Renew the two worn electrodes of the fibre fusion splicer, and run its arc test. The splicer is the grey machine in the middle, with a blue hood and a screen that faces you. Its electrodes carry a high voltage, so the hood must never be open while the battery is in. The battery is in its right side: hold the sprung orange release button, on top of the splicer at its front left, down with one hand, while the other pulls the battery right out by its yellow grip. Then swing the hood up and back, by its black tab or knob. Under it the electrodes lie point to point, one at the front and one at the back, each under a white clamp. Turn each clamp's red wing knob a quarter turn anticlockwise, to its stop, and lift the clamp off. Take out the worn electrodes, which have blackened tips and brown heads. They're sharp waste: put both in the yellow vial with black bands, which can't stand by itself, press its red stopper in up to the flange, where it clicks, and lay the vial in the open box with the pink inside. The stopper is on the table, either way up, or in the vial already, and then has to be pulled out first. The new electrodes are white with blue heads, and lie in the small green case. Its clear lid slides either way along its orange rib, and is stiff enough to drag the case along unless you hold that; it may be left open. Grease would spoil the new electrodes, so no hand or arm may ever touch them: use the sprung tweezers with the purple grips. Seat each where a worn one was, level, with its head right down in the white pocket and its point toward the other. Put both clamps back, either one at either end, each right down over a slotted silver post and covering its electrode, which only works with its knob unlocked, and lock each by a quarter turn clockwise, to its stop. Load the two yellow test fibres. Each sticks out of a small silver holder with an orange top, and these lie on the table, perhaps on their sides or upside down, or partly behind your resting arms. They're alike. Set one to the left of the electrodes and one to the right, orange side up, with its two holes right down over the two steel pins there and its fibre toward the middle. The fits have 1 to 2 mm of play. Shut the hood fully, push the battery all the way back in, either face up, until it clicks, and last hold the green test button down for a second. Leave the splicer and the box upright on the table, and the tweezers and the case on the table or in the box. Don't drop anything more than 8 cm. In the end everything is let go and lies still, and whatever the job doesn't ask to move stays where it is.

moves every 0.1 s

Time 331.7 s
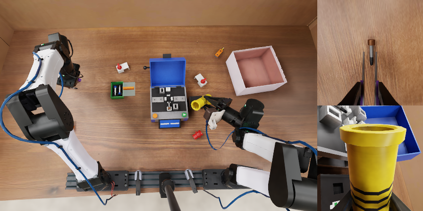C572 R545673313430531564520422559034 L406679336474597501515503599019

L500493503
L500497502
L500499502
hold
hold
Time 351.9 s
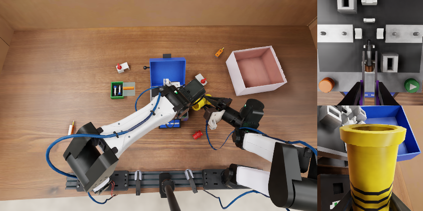C572 R545673313430531564520422559034 L511671302498596526600501503019

L499505500
L499505500
L499504500
L499504500
L500504500
L500504500
L500504500
L500504500
L500503499
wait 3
L501501499499500500495
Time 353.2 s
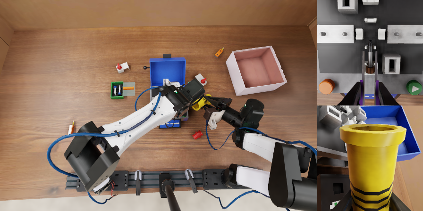C572 R545673313430531564520422559034 L511672302498597526600502503018

L500500500499500500495
L501500500500500500495
hold
hold
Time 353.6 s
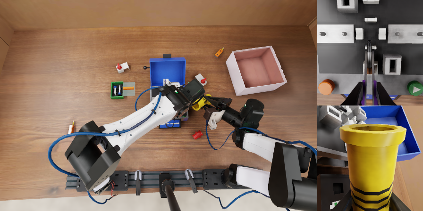C572 R545673313430531564520422559034 L511673302497597525600502503015

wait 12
L504488503502500497500
L507477506504500494500
L507473506504500494500
L505471504503500495500
L503467502503500496500
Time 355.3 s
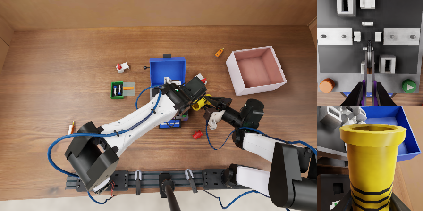C572 R545673313430531564520422559034 L512669303498597526600501503015

L503461502503500496500
L505453501502506495500
L506447499501513495500
L510455494499523495500
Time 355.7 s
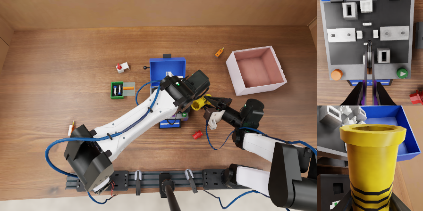C572 R545673313430531564520422559034 L512659302499597524600502496015

L512465490498530496500
L513476485497535498500
L515481482496538499500
L516483481496539500500
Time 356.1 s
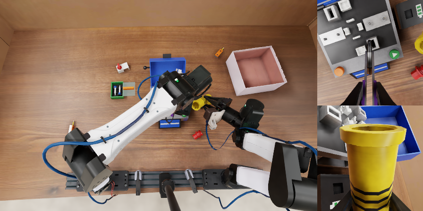C572 R545673313430531564520422559034 L514654299505598518594501466015

L518484479496540500500
L521490481496541501500
L523496484495541502500
L524505493496535503500
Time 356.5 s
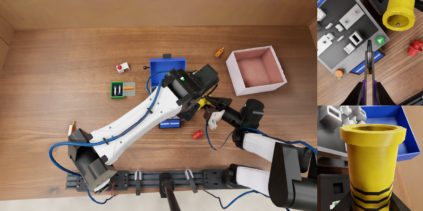C572 R545673313430531564520422559034 L519651295508599511575502434015

L525509500497529502500
L519506500498520500500
L511501498498513499500
L507496495499507498500
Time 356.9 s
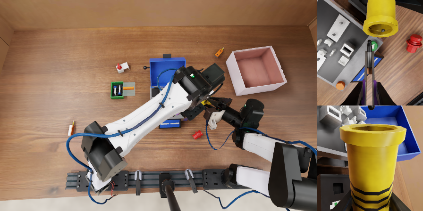C572 R545673313430531564520422559034 L522654297507599508562502422015

L506495496499505498500
L505496496499503498500
L506496496499503498500
L505498496
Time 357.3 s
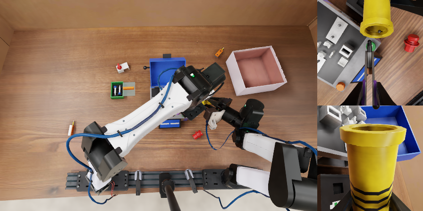C572 R545673313430531564520422559034 L523653296509599507560501420015

L503499497
L501501498
hold
hold
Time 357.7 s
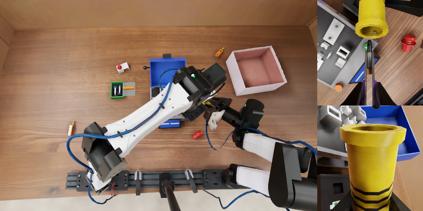C572 R545673313430531564520422559034 L524653296509599507559500420015

hold
L503502501
L507505503500501501500
L508506504
L507506504
L504502503
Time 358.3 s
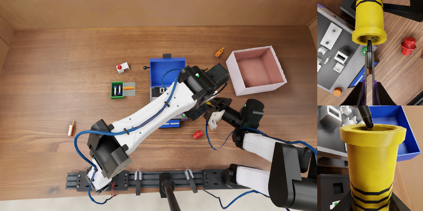C572 R545673313430531564520422559034 L526655296508599506559500419015

L502499502
L501499501
hold
hold
L504499504
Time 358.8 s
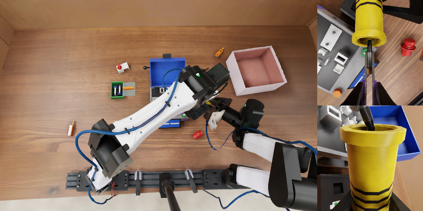C572 R545673313430531564520422559034 L527655297509599506559500419015

L508500507
L512503510
L513506511
L510506509
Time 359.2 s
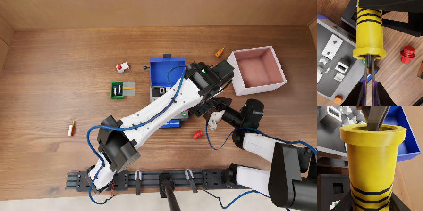C572 R545673313430531564520422559034 L531656300509599506559500419015

L507505506
L503502503
L502500502
hold
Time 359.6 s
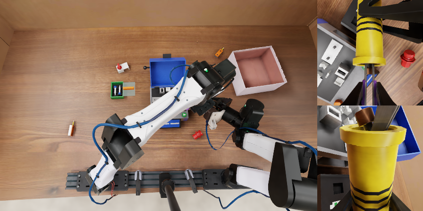C572 R545673313430531564520422559034 L532656301509599506559500419015

hold
hold
hold
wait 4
L499500500500500500504
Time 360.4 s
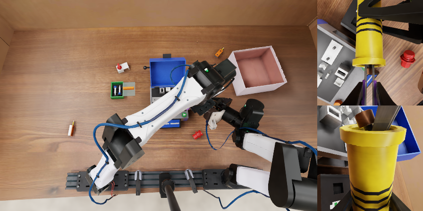C572 R545673313430531564520422559034 L532656301509599506559500419016

hold
hold
hold
hold
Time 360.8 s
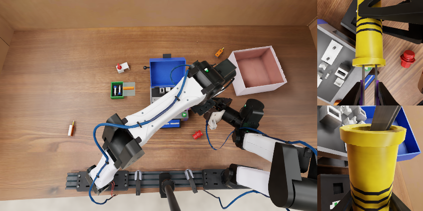C572 R545673313430531564520422559034 L532656301509599506559500419019

hold
L498497499501500499500
L497493498
L495490496502500498500
L493486495502500498500
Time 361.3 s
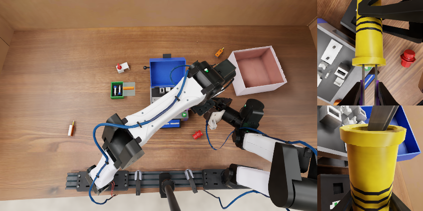C572 R545673313430531564520422559034 L532657300508599506559500419019

L490483493502500497500
L489480492502500497500
L485479488502500497500
L481479486502500497500
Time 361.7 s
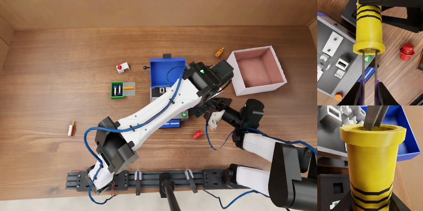C572 R545673313430531564520422559034 L528653298509599506558500419019

L480480486
L483480487502500497500
L486483490
L488487492
